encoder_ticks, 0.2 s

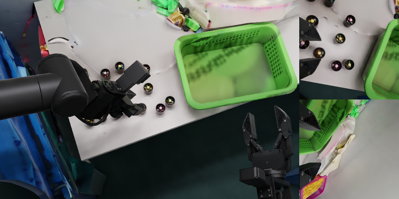R joints 21 -43 12 -124 7 14 -15, 488 -240 218, 98 18 -11, 20 -71 68, 68. L joints 90 138 69 -99 100 39 19, 488 107 99, 33 -30 -90, -68 -74 0, 37. Camera 206 11 1015, 31 6 -95, 19 -98 0
2286,1553,2183,639,2130,2211,1873,68,3077,3618,2832,920,3189,2492,2267,37

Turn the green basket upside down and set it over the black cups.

2264,1550,2220,721,2186,2152,1846,59,3061,3544,2827,872,3175,2492,2262,37
